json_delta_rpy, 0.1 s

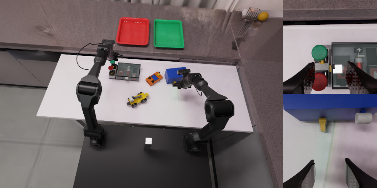R 361 -230 101, 34 7 -94, 18 -98 -1, 39. L 494 248 197, 53 -1 -85, -4 -100 -1, 43. Camera -179 37 995, 46 0 -89, 5 -100 2

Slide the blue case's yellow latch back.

{"right": {"position": {"x": -0.9, "y": 0.1, "z": -0.6}, "grip": 0.40}, "left": {"grip": 0.44}}
